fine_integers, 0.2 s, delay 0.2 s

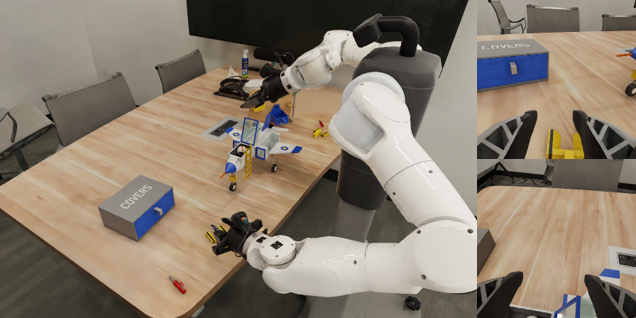R 403 -36 306, 82 14 -56, 15 -99 -1, 60. L 290 319 105, 87 -38 -30, -38 -92 6, 34. Camera -65 823 744, 42 -71 -56, -86 -51 0
40315,-3648,30641,-26939,-1986,-14300,6003,29038,31883,10460,22972,-4084,16588,3375

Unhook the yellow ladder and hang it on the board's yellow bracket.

37802,-1737,26749,-27546,-1731,-13720,5861,28070,31505,9207,24312,-4715,15007,3294
